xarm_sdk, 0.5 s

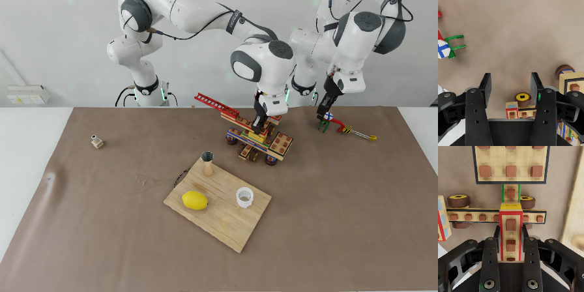R 424 112 160, -3 -3 -100, 84 -54 -1, 31. L 400 342 220, 0 0 -100, 77 -64 0, 49. Camera 1043 -50 897, -59 1 -81, 1 100 1
right.set_servo_cartesian([424.3, 112.3, 160.3, -179.3, 2.5, 57.4])
right.set_gripper_position(304)
left.set_servo_cartesian([400.4, 341.7, 220.0, -179.9, 0.2, 50.5])
left.set_gripper_position(477)

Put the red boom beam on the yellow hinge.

right.set_servo_cartesian([418.4, 106.8, 130.2, -178.9, 4.7, 57.4])
right.set_gripper_position(0)
left.set_servo_cartesian([400.5, 341.6, 220.0, -179.9, 0.2, 50.5])
left.set_gripper_position(482)
